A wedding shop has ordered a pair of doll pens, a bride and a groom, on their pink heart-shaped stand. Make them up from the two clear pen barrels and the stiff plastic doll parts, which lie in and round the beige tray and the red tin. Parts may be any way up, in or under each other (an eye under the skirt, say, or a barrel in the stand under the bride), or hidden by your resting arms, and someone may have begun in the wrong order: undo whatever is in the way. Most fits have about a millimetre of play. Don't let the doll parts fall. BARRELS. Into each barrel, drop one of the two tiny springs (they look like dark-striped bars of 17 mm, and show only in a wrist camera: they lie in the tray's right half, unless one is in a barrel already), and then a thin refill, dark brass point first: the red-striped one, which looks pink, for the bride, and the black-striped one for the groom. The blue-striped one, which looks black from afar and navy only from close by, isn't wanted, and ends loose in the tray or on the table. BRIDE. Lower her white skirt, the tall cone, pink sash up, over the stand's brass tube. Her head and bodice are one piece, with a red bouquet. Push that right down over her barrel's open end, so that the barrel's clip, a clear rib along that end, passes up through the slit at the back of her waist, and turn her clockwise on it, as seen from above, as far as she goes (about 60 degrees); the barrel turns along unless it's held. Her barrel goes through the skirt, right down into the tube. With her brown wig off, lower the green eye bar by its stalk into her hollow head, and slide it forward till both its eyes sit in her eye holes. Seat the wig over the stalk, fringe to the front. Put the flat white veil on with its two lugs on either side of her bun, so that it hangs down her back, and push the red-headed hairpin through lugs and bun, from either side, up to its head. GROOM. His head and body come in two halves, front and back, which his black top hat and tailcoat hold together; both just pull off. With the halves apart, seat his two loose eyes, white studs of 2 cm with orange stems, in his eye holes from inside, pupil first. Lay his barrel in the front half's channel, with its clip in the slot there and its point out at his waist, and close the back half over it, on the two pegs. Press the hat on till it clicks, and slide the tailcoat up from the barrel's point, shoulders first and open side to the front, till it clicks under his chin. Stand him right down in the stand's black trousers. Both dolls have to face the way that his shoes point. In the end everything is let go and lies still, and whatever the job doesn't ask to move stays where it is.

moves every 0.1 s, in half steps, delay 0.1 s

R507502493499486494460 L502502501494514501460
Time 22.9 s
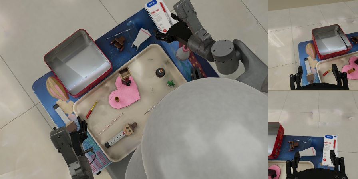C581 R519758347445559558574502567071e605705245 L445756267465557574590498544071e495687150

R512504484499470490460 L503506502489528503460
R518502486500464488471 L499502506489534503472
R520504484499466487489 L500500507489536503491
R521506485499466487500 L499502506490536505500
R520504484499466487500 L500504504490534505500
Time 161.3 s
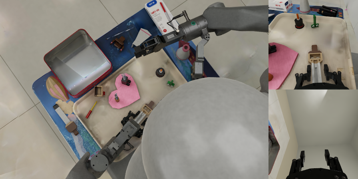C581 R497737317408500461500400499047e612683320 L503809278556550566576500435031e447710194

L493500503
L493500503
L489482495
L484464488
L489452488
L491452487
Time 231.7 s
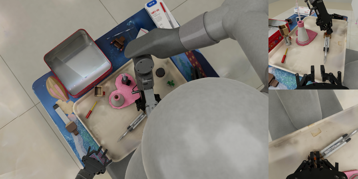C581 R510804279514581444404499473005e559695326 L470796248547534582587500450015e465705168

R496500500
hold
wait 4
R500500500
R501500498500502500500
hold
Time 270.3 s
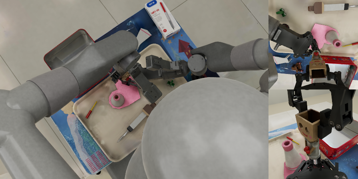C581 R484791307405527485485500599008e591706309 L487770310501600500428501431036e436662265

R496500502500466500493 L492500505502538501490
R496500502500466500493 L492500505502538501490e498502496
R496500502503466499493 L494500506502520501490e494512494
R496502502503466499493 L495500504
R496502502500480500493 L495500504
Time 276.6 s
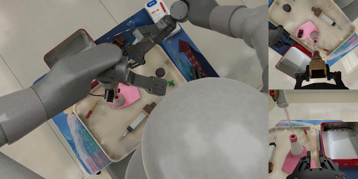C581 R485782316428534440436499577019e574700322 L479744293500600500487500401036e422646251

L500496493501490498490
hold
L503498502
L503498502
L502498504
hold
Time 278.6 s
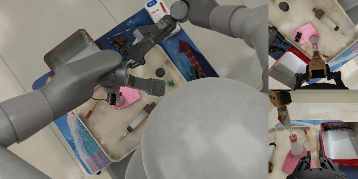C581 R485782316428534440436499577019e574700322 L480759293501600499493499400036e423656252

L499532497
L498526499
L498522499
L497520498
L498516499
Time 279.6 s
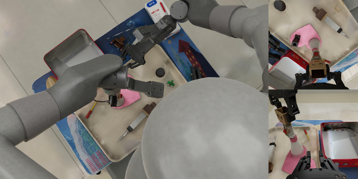C581 R485782316428534440436499577019e574700322 L480769292501600499493499400036e425662254

L498506499
hold
hold
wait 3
L500500500500500500514
L500500500500500500513
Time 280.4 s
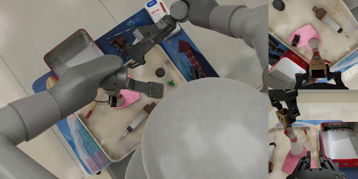C581 R485782316428534440436499577019e574700322 L480770292501600499493499400037e426663254

L500500500500500500510
hold
hold
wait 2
L500476500
L500452500
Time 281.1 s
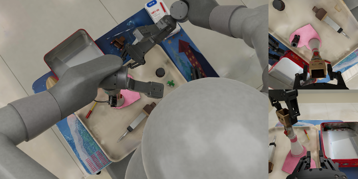C581 R485782316428534440436499577019e574700322 L480769292501600499493499400048e425662254

L500440500
L500440500
L500462500
L499484502
L499496497
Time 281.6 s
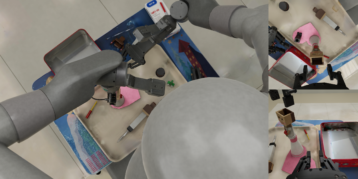C581 R485782316428534440436499577019e574700322 L480758293501600499492499400048e423655253

L500496496
L500496496
L500498496
L501498498
hold
R517504496501512487500 L482502498499498483500
R536510492502522475500 L463504498499496468500
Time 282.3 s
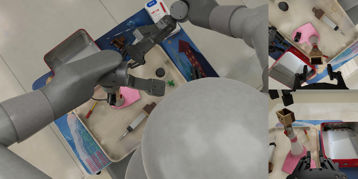C581 R485782317427536442438500578019e576699323 L480758292504600498492499400048e422655251

R556510483501522472500 L445506501499492464500
R550508480502522475500 L451506500499492464500
R548506480502522475500 L447508498498492466500
R548508480501522472500 L449508499499494464500
R547508482501522472500 L447510498501492465500
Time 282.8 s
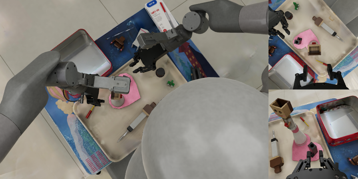C581 R496785315428556460458511590019e597690325 L469758292537593498495500400048e414658233

R547508482500524474500 L447510498499492464500
R547508482502526475500 L450510497499494464500
R548508480502526478500 L448510500498494466500
R547508478503528480500 L466510498497496482500
R548510480503530480500 L487510501
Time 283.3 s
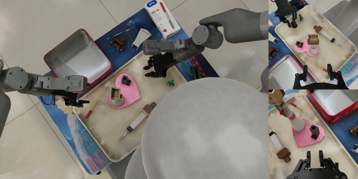C581 R508787313435573479485514598019e609683323 L458759291564577500499500400048e413664227

R548508480502532485500
R546508484505532489500e534496472
R548510480506532487500e531500470
R549510479506534487500
R528506482501518494500
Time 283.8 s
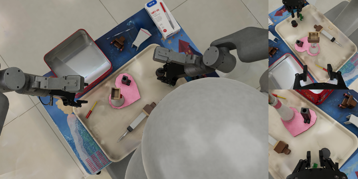C581 R520790310442582503516508598019e617681318 L457760291565576500500500400048e413665227

R524506484501516494500
R528506494504522493500
R527506484501520494500
R514502490500512496500
R508502491499510497500 Le499488506
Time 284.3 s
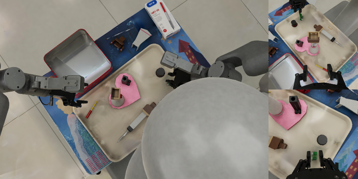C581 R527791308449585515533503594019e619681315 L457760291565576500499500400048e413665227

R510502495500510496500 Le499486506
R511502490499510497500
R508502491501510498500
R508504491501510498500
R508502491501508498500
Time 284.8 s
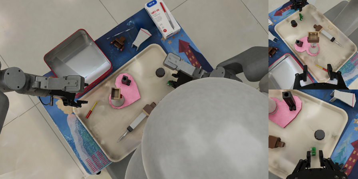C581 R530792307454586521542500591019e620682314 L457760291565576499499500400048e413664228

R509502494499508497500
R504502493
R498500496
R497500498
R497500498
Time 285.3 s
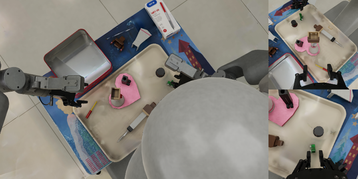C581 R532792307456587523545499589019e620683313 L457760291565576500499500400048e413663228

hold
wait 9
R496518502
R493532503
R492532502
R492524502
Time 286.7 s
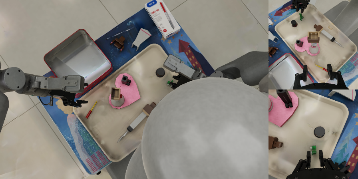C581 R531796307456587523546500589019e618686312 L457760291565576500499500400048e413663228

R493518503
R496516502
R496514502
R494514501
R494514501
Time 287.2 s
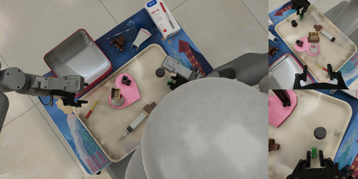C581 R530801307456587523546500589019e616689311 L457760291565576500499500400048e413663228

R497508501
R497506501
R497506501
R497504501502500501496
hold
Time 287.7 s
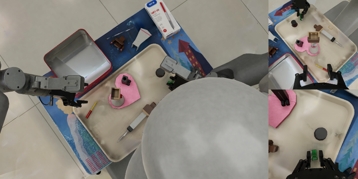C581 R529803308456587523546500589019e615691311 L457760291565576500499500400048e413663228

R501500498501498498491
R502500497501498498492
R501500498500500500493
R500500500500500500494
R500500500500500500495
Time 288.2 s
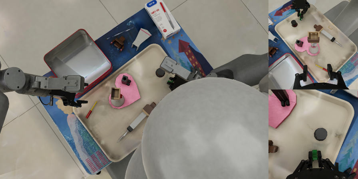C581 R529803308456587524546499589012e615691311 L457760291565576500499500400048e413663228

R500500500500500500495
R500500500500500500505
hold
R498470499499496497500
R498438499499492497500
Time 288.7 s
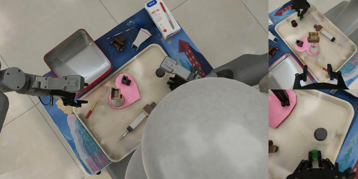C581 R529802307456587523545499589011e615690311 L457760291565576500499500400048e413663228

R492428502501480494500
R489436503502468489500
R482436503502464489500
R485436502503464488500
R483436501502464489500
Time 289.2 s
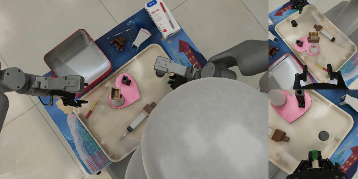C581 R528787305460591512522496597011e618681317 L457760291565576500499500400048e413663228

R482436503502464489500
R483436504503464492500
R482434503501464494500e497478517
R485436502500464493500e495478516
R481436504500464496500
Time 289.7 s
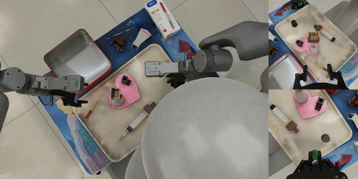C581 R525771303468595499487497599011e616674323 L457760291565576500499500400048e413663228

R481436507499464497500
R483436504498464496500
R481440504499464497500
R477446502499462497500
R466458498498462499500
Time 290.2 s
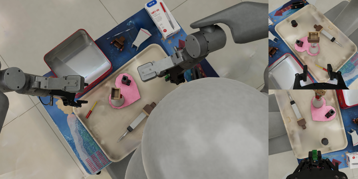C581 R521756302475596486454501589012e612668329 L457760291565576500499500400048e413663228

R455470496496462502500
R445484489495462504500
R441492489495464504500
R439496485492464505500
R440500486492462505500
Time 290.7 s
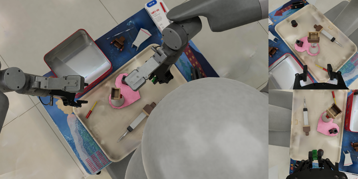C581 R509751298480594472427505568012e597668337 L457760291565576500499500400048e413663228

R440500486495462504500
R440500483495464504500
R440500483492464505500
R441504484492464505500
R446508488494466506500
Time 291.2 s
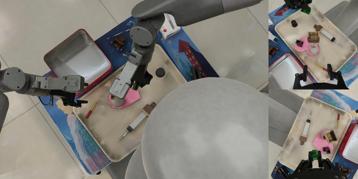C581 R494751293489591460408506538012e577669341 L457760291565576500499500400048e413663228

R455512489494472506500
R465512492494480506500
R480506497496488502500
R486508496497490501500e471490501
R484510495496490502500e469488500
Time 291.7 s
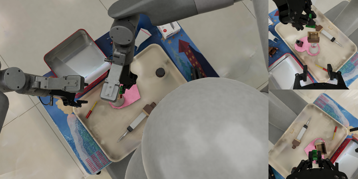C581 R486753291494588453402503519012e564671341 L457760291565576500499500400048e413663228

R482508498498490503500
R485506498498492503500
R486506496496492502500
R488508497497490501500
R489508495497490501500e473488497
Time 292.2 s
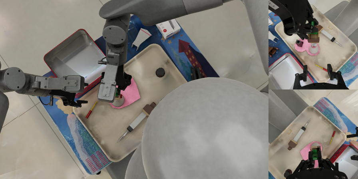C581 R482755290496586450401501510012e559670340 L457760291565576500499500400048e413663228

R492504497499494502500e480484502
R495502504
hold
hold
hold
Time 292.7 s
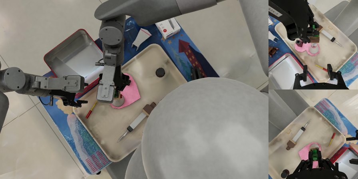C581 R480756289497586449400501507012e555668340 L457760291565576500499500400048e413663228

R498500499512500500500
R498504499524500499500
R500502496530500497500
R501502494530500497500
R500506496517498499500
R500510496
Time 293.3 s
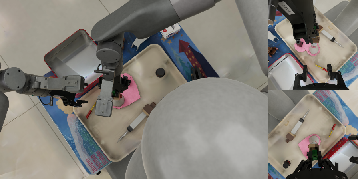C581 R480757289498595468400501508012e551665340 L457760291565576500499500400048e413663228

R499510497
R500506493e491492499
R501506498487500501500e506498501
R500504507475500503500
R502506515471504501500
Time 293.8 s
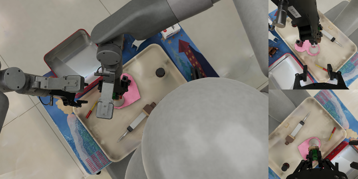C581 R480758287498593463400500506012e550665340 L457760291565576500499500400048e413663228

R501506513471502501500
R499512509483502501500
R500516507
R502512501
R500512500
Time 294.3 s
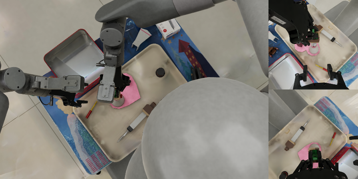C581 R480761289497586449400501508012e554669339 L457760291565576500499500400048e413663228

R500514500
R500514500
R502508501
R503504499e494492501
Re496492502
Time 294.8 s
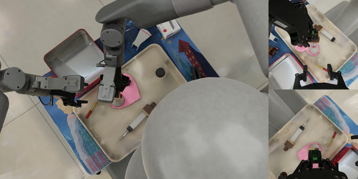C581 R480763290496586449400501508012e553670339 L457760291565576500499500400048e413663228

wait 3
R501500498
hold
R503500499
R507500500
R509500501
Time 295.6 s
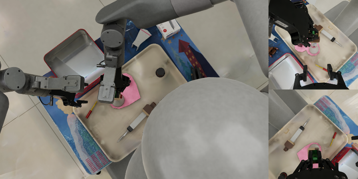C581 R481763289497586449400501508012e553669339 L457760291565576500499500400048e413663228

R508500503
R508500503
R508500503
R508500503
R508500503
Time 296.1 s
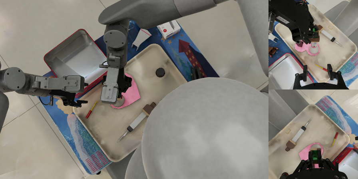C581 R482763289497586449400501508012e554669340 L457760291565576500499500400048e413663228

R506498501
R503498502
hold
hold
hold
R501500503500500500514
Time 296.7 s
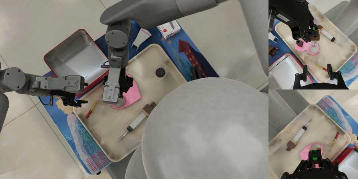C581 R483763289497586449400501508012e555669340 L457760291565576500499500400048e413663228

R499500502500500500505
hold
hold
hold
hold
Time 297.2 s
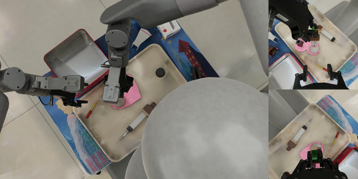C581 R484763289497586449400501508017e555668340 L457760291565576500499500400048e413663228

hold
R500478504
R501456510
R499444516
R499444516
R498468511
R497490505
